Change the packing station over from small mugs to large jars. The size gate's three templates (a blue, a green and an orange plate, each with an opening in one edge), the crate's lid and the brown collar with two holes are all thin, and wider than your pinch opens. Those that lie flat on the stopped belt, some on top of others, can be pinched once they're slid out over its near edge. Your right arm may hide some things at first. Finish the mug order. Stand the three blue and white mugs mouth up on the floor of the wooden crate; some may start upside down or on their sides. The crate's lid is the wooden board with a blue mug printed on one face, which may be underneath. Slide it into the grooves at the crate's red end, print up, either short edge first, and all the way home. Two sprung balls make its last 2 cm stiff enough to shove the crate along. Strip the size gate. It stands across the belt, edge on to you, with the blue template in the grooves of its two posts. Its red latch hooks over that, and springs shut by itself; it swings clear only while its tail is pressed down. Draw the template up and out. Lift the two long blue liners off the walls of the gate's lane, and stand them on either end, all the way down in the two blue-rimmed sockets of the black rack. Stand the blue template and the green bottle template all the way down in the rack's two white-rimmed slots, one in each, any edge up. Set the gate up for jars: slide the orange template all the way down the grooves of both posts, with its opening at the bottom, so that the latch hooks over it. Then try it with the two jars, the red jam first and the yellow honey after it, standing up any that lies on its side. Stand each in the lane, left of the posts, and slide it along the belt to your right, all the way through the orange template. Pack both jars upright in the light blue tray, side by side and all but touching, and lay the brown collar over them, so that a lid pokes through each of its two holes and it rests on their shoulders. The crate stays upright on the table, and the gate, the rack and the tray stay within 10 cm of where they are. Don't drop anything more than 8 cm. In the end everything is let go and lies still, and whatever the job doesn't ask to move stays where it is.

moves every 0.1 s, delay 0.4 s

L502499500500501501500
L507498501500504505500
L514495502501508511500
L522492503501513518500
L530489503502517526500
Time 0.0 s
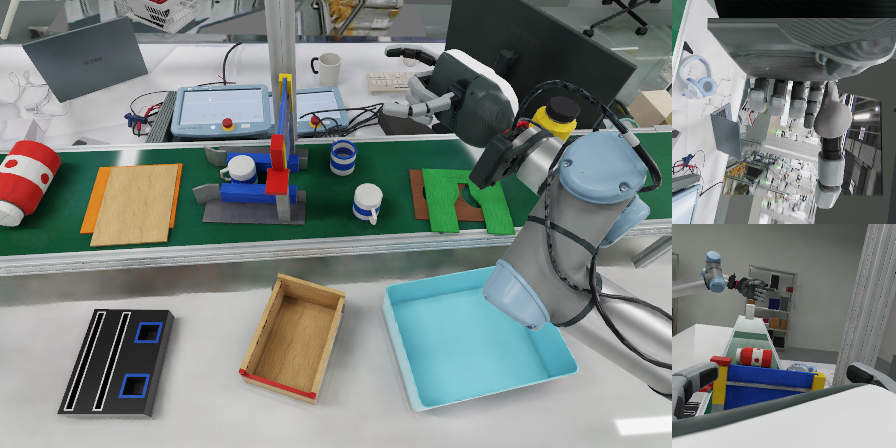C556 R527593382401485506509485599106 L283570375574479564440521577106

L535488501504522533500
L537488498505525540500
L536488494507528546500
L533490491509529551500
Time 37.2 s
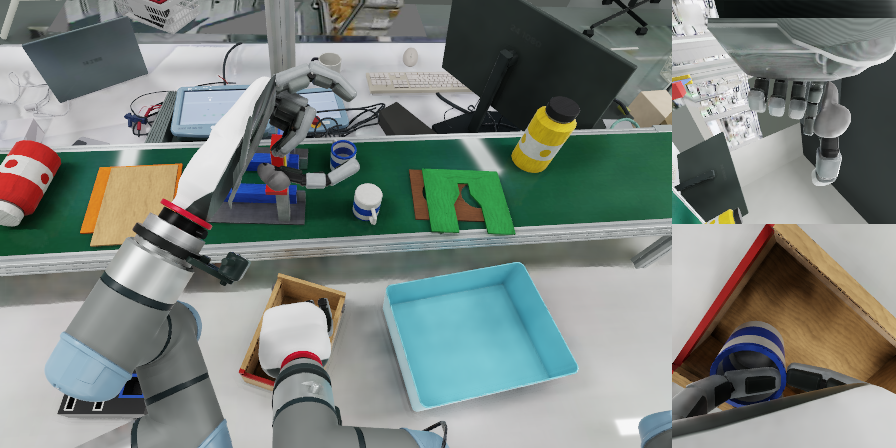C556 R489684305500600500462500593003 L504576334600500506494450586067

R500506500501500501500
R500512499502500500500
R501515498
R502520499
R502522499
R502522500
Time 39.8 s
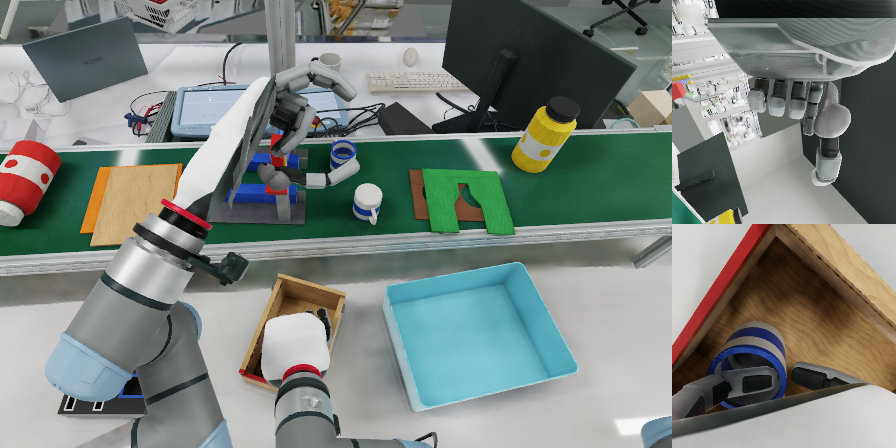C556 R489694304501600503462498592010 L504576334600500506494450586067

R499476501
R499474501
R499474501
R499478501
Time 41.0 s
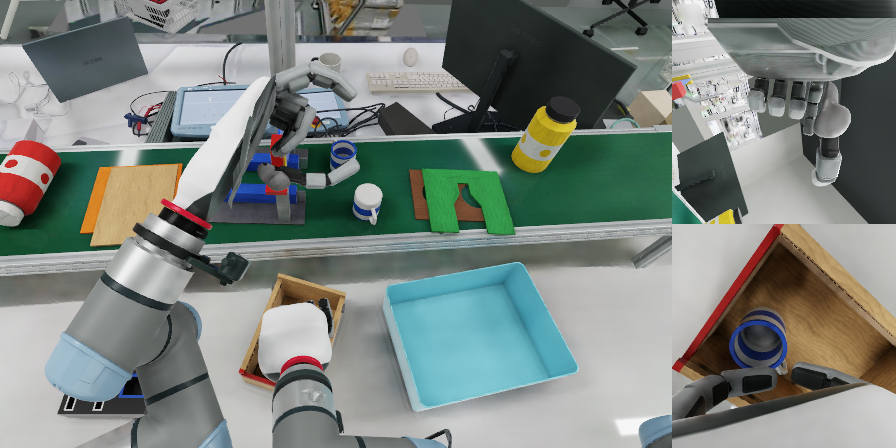C556 R489681304501600502462498592011 L504576334600500506494450586068

R499495502
R499496501
R499497501
hold
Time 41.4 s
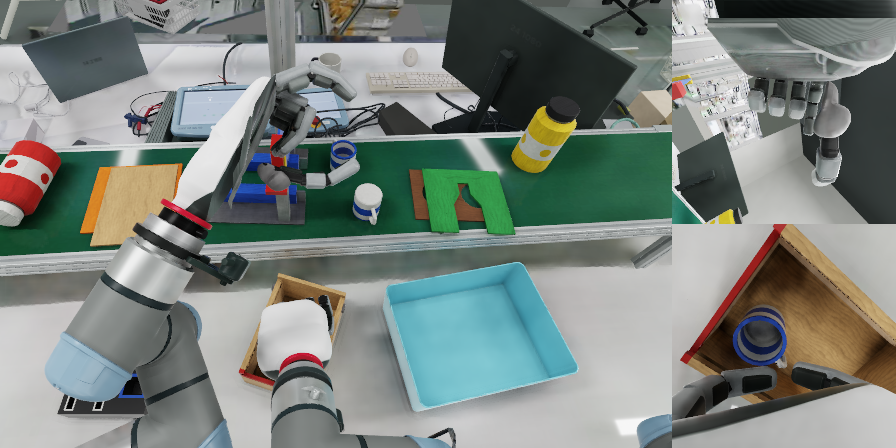C556 R489678304501600502462498592011 L504576334600500506494450586068

hold
hold
hold
hold
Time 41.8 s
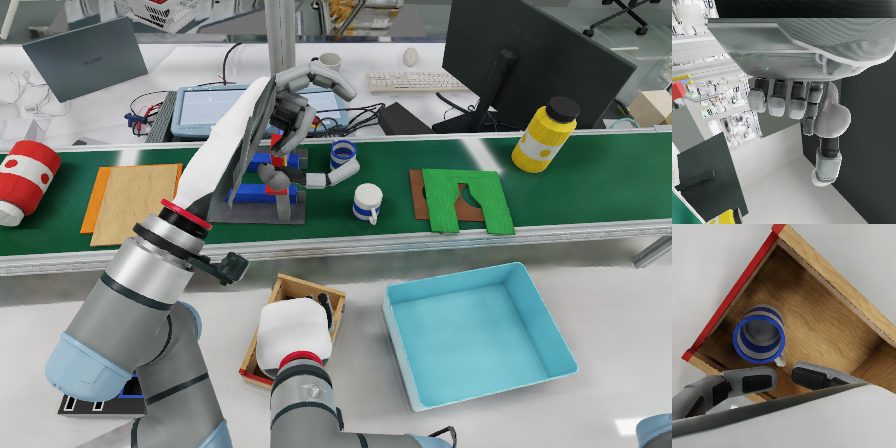C556 R489677304501600502462498592011 L504576334600500506494450586068

R508501504
R528498515500501499500
R558492529
R593481544499502499500
R625466554
R606469544
R623455543
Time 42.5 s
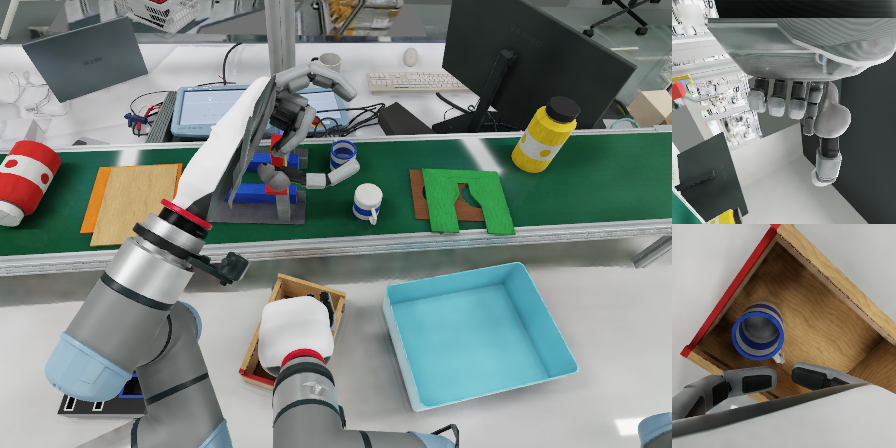C556 R491676306501600502462498592011 L504576334600500506494450586068

R591464529
R609448527
R622431521
R600440515
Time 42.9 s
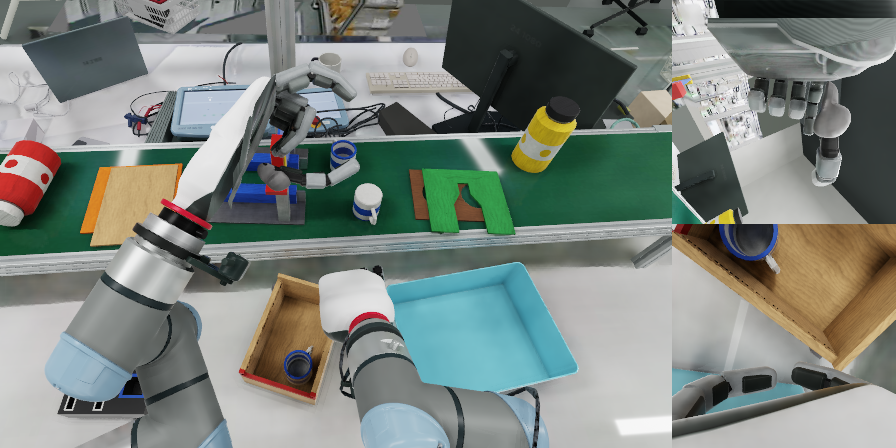C556 R516671317501600502463499593011 L504576334600500506494450586068

R607427507
R604419498
R580435495
R575431489501499501500
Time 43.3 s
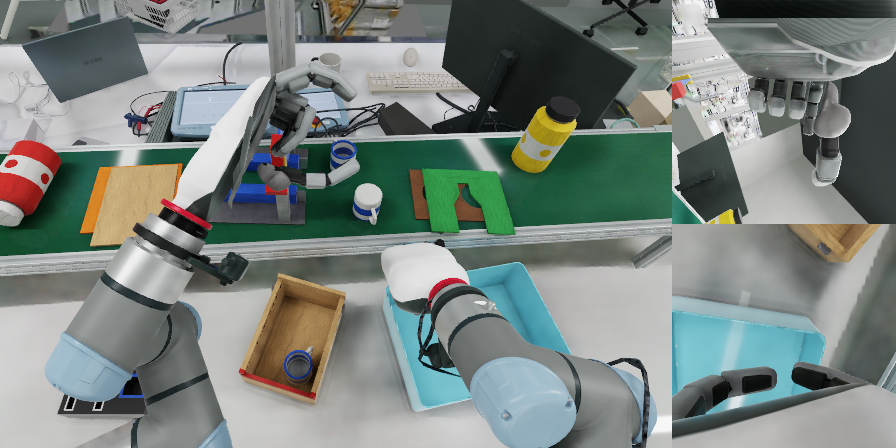C556 R542659324501600501463499593011 L504576334600500506494450586068

R563437486
R550447486
R534462489
R520477493
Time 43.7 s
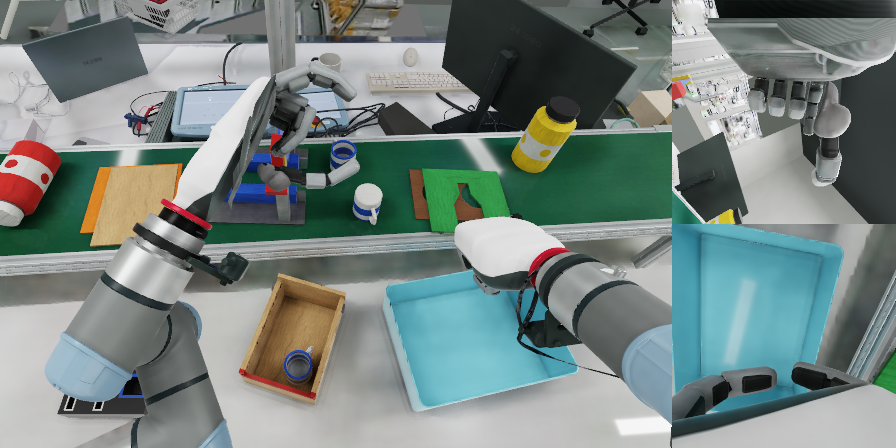C556 R566642324501600502463499593011 L504576334600500506494450586068

R511488496
R505494498
R503497499
R502499499
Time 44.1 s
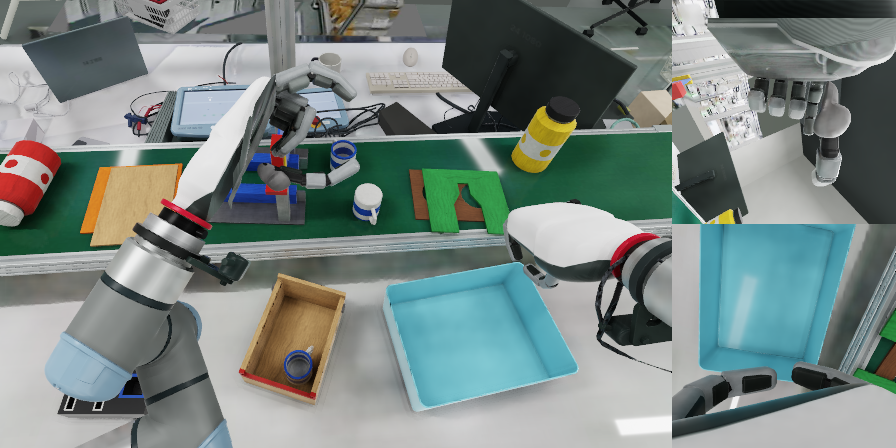C556 R579628321500600502463498593011 L504576334600500506494450586068

hold
hold
hold
hold
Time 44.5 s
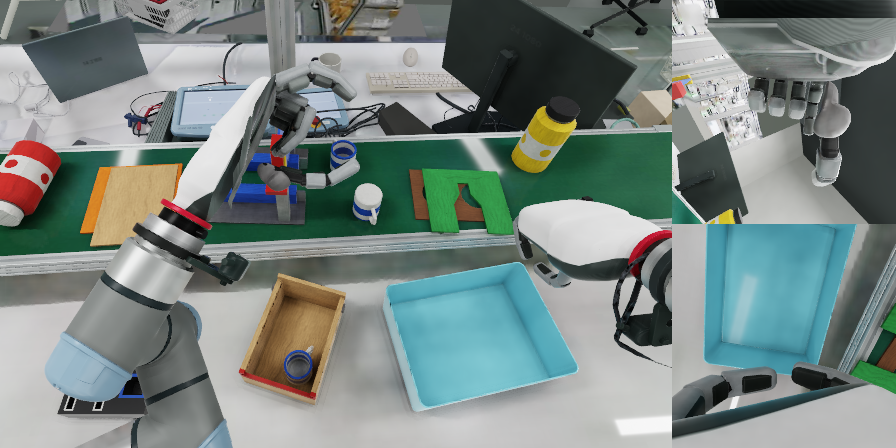C556 R580627320500600502463498593011 L504576334600500506494450586068

hold
L503504502500500502500
L513513507501499509500
L527528516502498518500
L542546528503498530500
L553564539505498542500
L558581548505498552500
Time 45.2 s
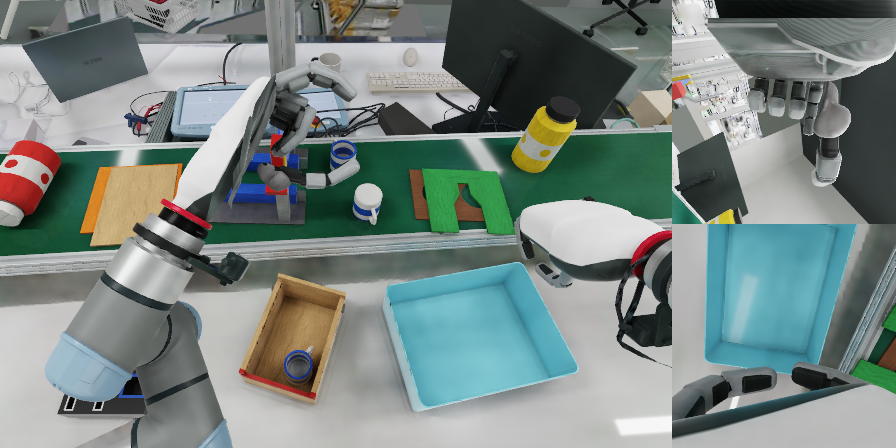C556 R581627320500600502463498593011 L504576334600501506495450586068

L556594555505499560500
L548603559505501565500
L536606560503504568500
L522603557502506569500
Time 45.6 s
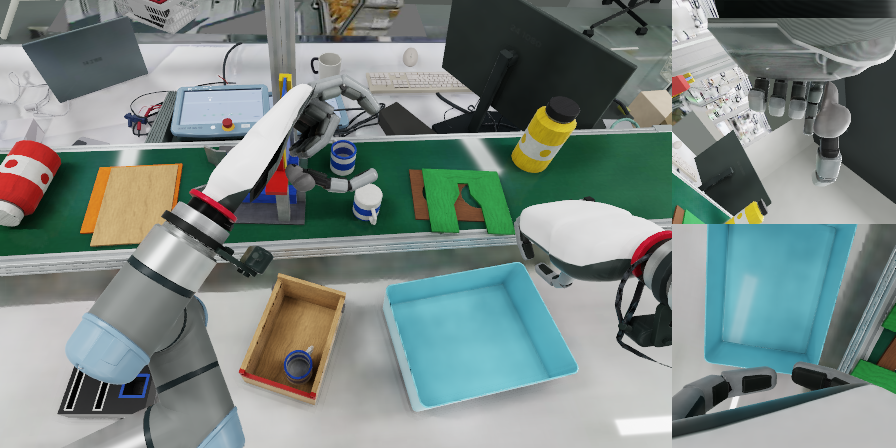C556 R581627320500600502463498593011 L513586339597522508505447585068

L507595552500509567500
L495584545498510562500
L486570538496511556500
L481555530495511548500
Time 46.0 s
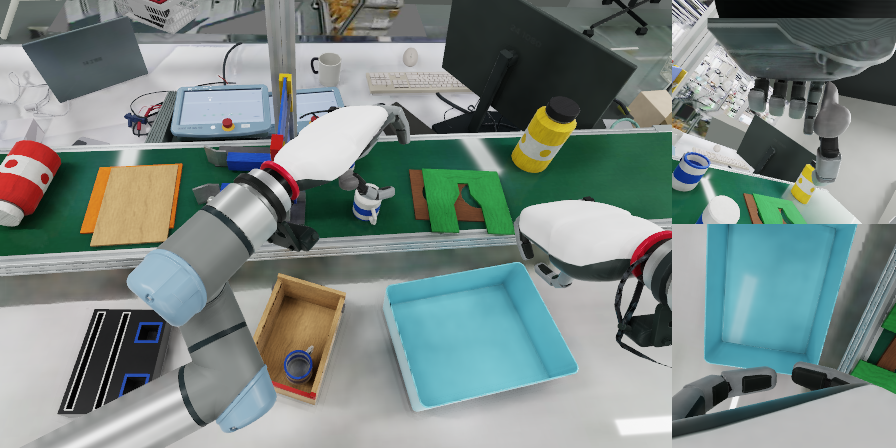C556 R580627320500600502463498593011 L526610353573567510532453582068

L480541522494510539500
L483527515495508528500
L488516509496505518500
L493508506498503510500
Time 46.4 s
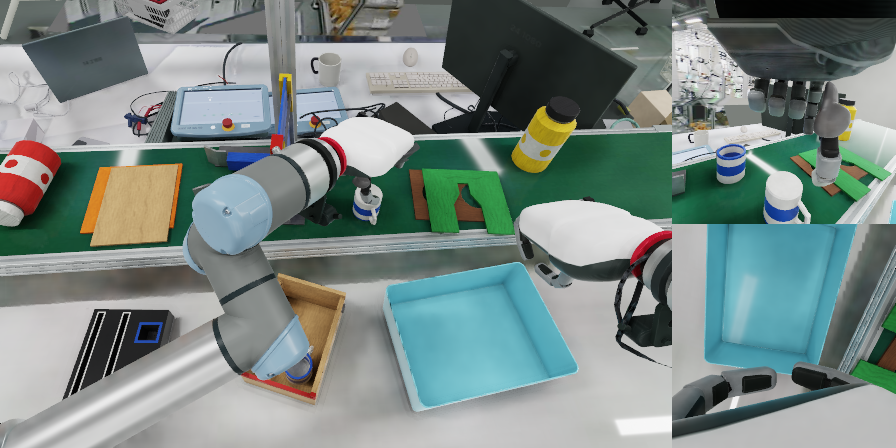C556 R580627320500600502463498593011 L526633365524597505559481578068

L496504503499501505500
L498501502
hold
hold
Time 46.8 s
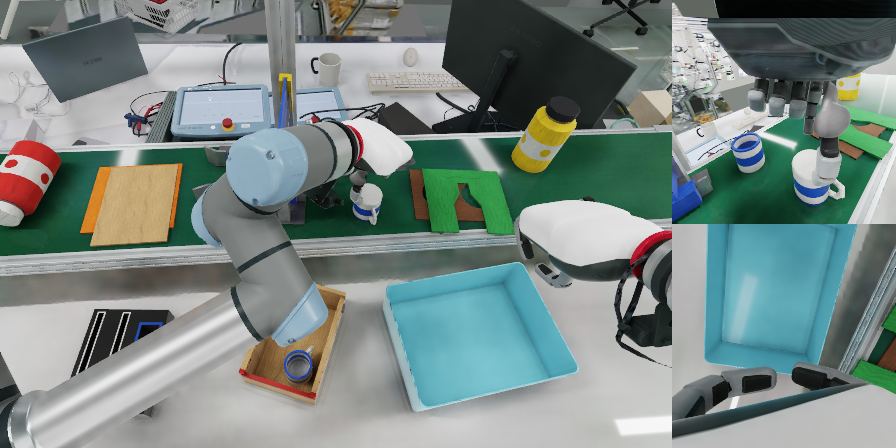C556 R580627320500600502463498593011 L523639368504600501566497575068

hold
hold
hold
hold
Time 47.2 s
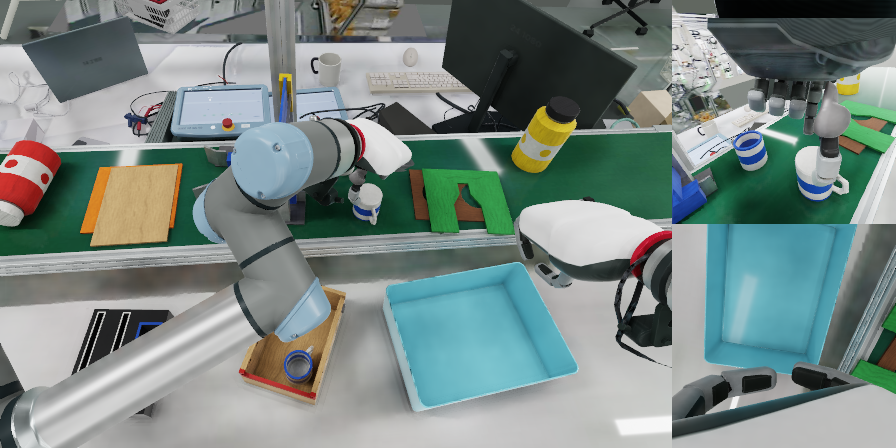C556 R580627320500600502463498593011 L522640368501600500567499575068

hold
L501506500
L501512500
L501517500
L501520499
L500523499
L500521499
L500519499
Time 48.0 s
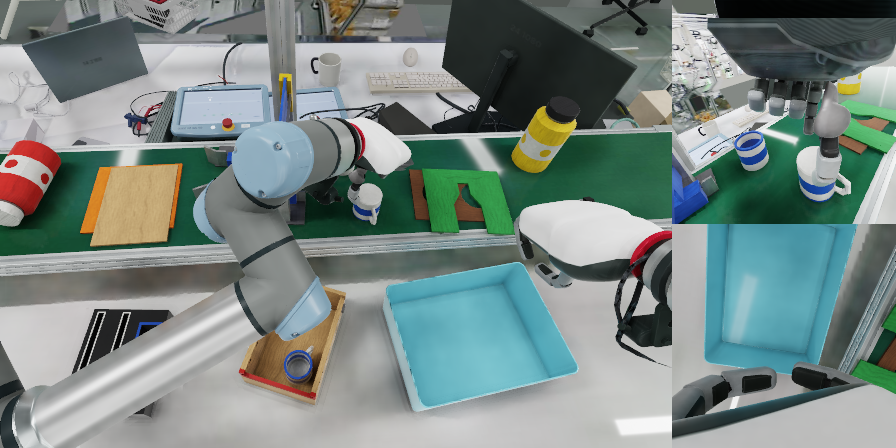C556 R580627320500600502463498593011 L522640369500600501566499575068

L500514498
L500509498
L500506498500500500460
L500504498500500500460
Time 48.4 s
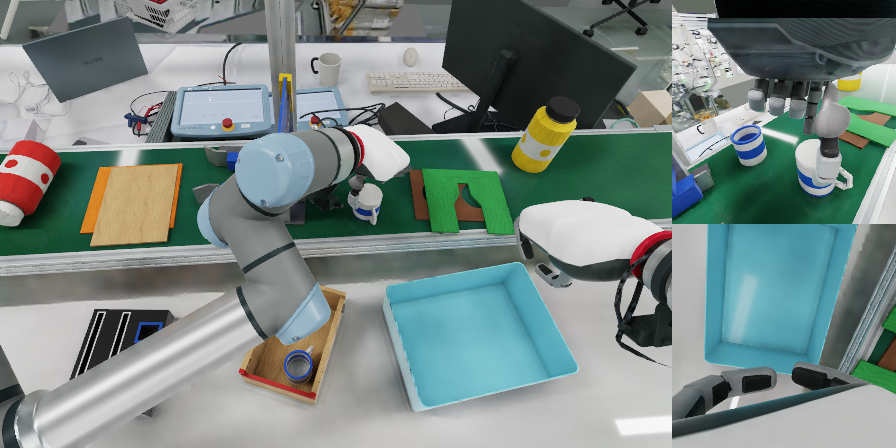C556 R580627320500600502463498593011 L522645369501600501566499575068

L500503498500500500460
L499503498500500500460
L499503498499500500460
L499503498499500501460
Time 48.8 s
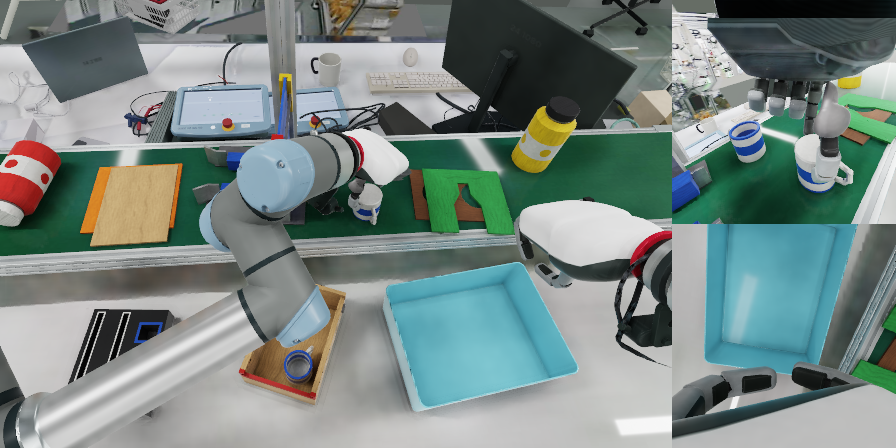C556 R580627320500600502463498593011 L522646369501600501566499575056

L499497498
L499491498
L499485498
L500479499
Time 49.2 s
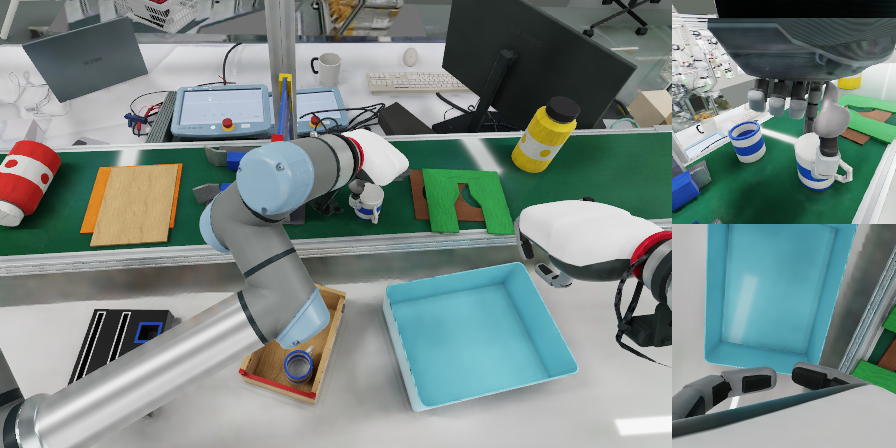C556 R580627320500600502463498593011 L522646369501600501566498575052

L500474501
L501471502
L501471502
L501477501
L501482501
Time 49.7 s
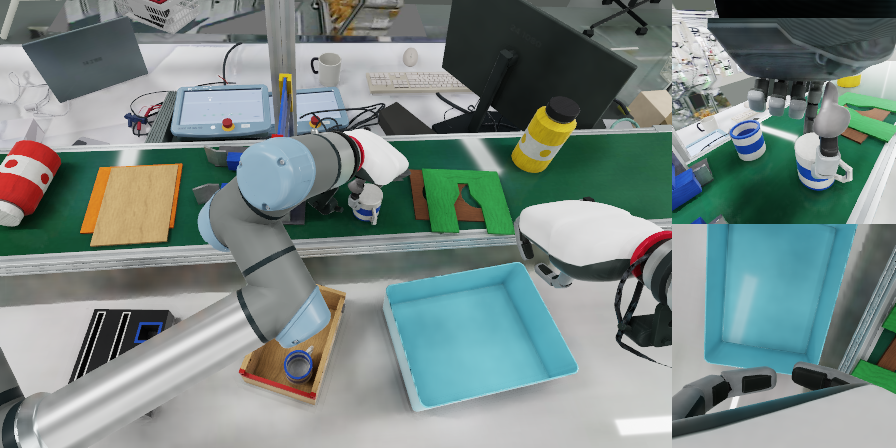C556 R580627320500600502463498593011 L522645368500600500566500575052

L501487501
L501491501
L501493501
L501494501
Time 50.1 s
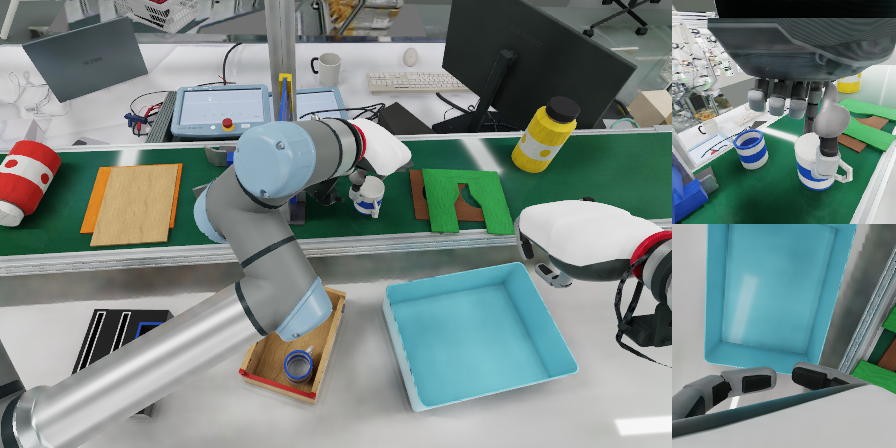C556 R580627320500600502463498593011 L522639368499600500566500575052

L501496501
L501498501
hold
hold
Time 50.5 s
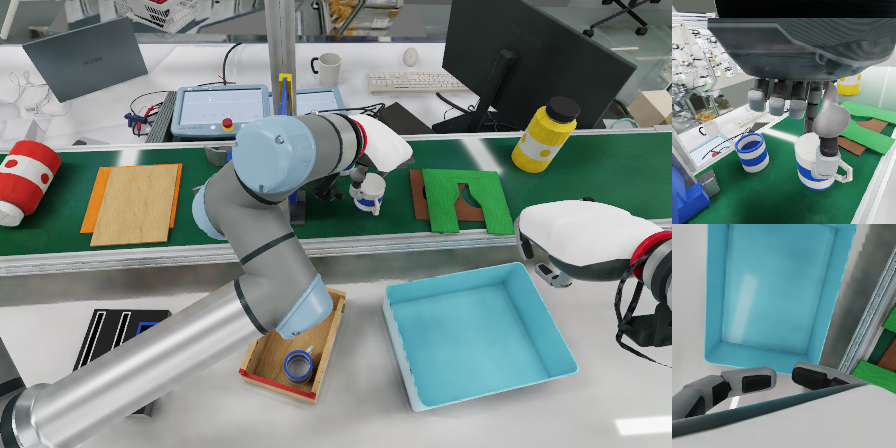C556 R580627320500600502463498593011 L522638369500600500566500575052

hold
hold
hold
hold
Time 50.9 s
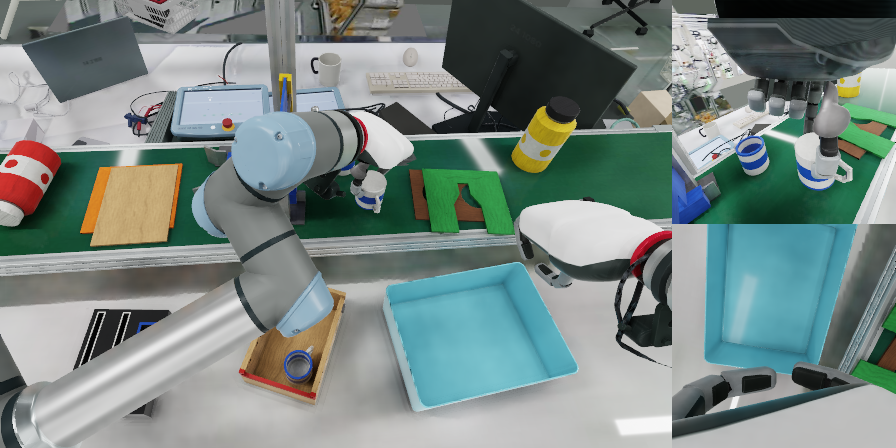C556 R580627320500600502463498593011 L522637369500600500566500575053

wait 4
L502501497500500498490
L510501489501499492490
L521500476502496484490
L533496460502494474490
L542488443502491463490
L544478426500489452490
L540464412497487442490
L528449402493486434490
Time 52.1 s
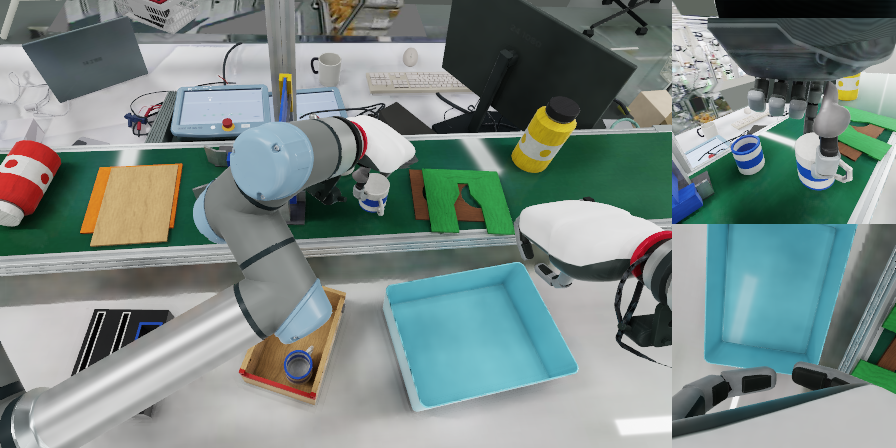C556 R580627320500600502463498593011 L524637367506600501565495576053

L510436397489486428490
L489426398485486425490
L468422404482487426490
L450425415481488429490
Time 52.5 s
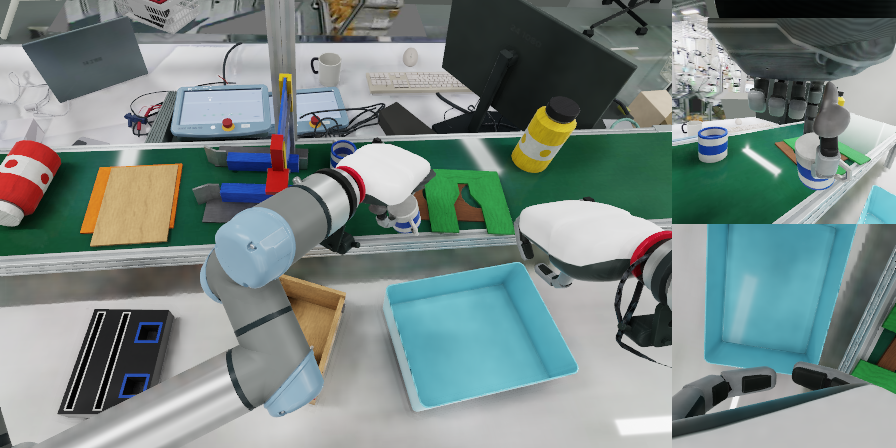C556 R580627320500600502463498593011 L535634351541591504553473581053

L440433429481490436490
L439445445483492447490
L449460462486494460490
L464475477490496474490
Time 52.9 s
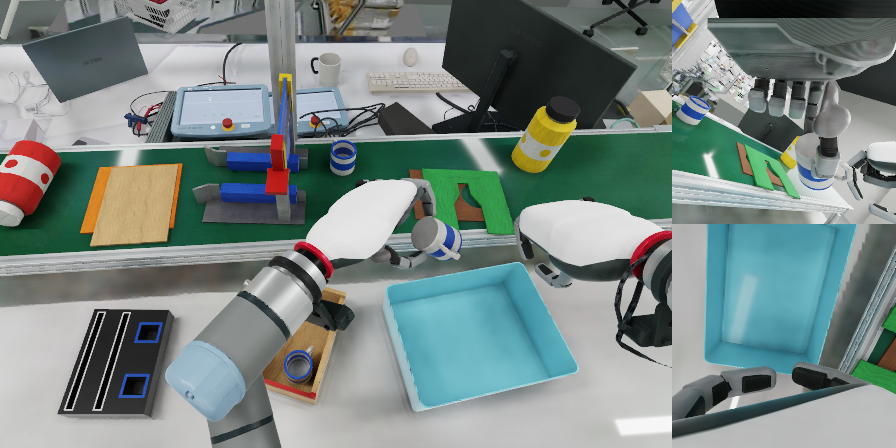C556 R580627320500600502463498593011 L535618326585552503521460589053

L478485487494498485490
L488492493497499492490
L494496497499500496490
L497497498
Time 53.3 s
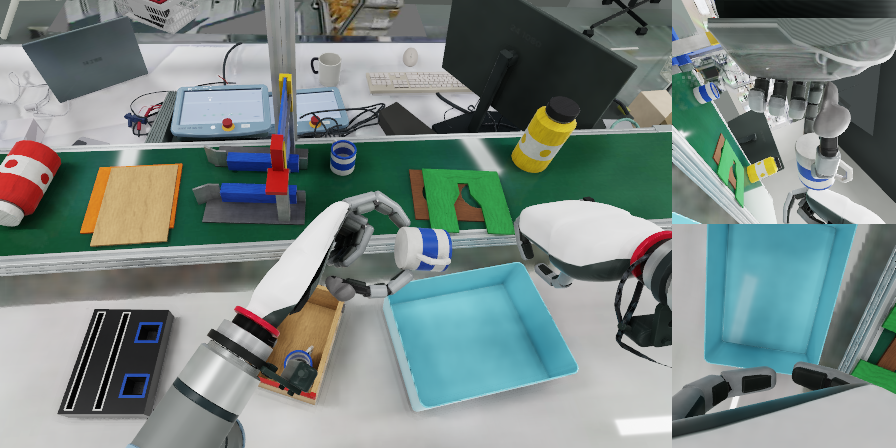C556 R580627320500600502463498593011 L522604312599509505498470595053

L499498499
hold
hold
hold
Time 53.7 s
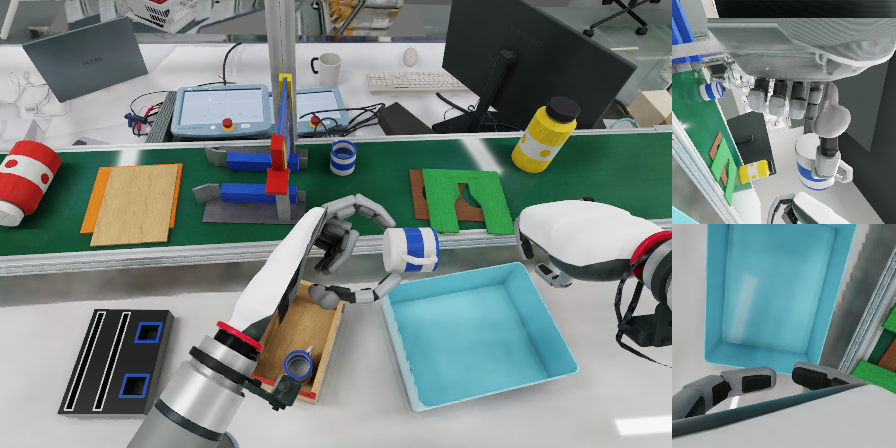C556 R580627320500600502463498593011 L518601310600500506494474596053

hold
R497500501500500501500
R490501502500501505500
R480502503500502512500
R467503504500504520500
R455502504499505529500
R445500504498506536500
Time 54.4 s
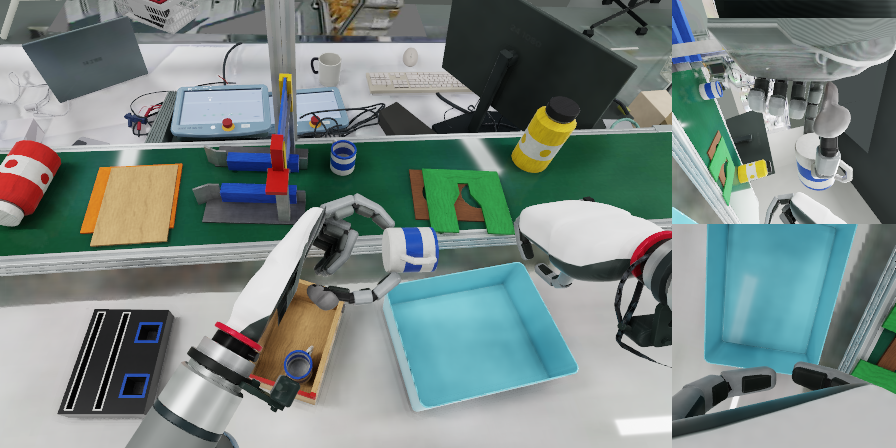C556 R580627320500600502463498593011 L518601309600499506494474596053

R438496503496507543500
R434491501494508549500
R434484499492508553500
R437476497490507556500
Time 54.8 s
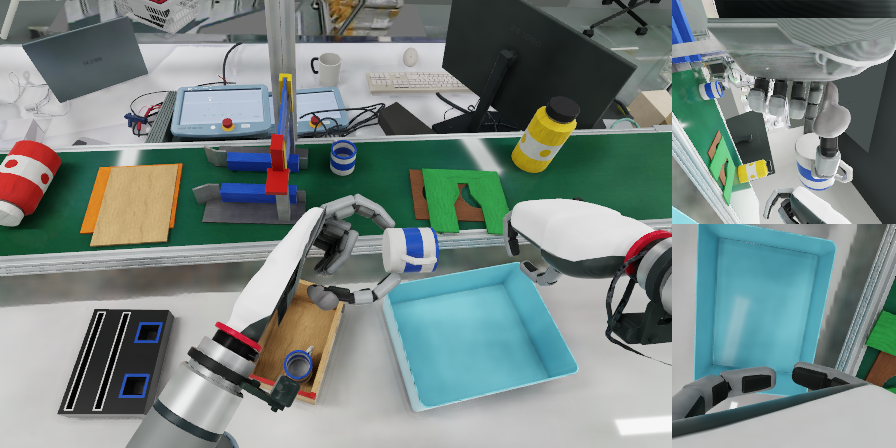C556 R573627322485599503466492594012 L518601309600499506494474596053

R443469494488506557500
R452464491486505557500
R462460489485504555500
R472458488484503553500
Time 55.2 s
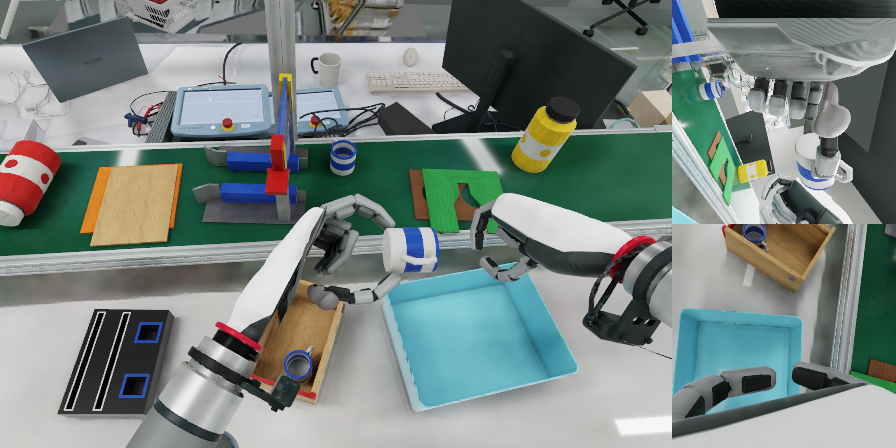C556 R558625323449586502477484596012 L518601309600499506494474596053

R482458487484501549500
R491460487484500544500
R497465488485499538500
R501471489488499531500
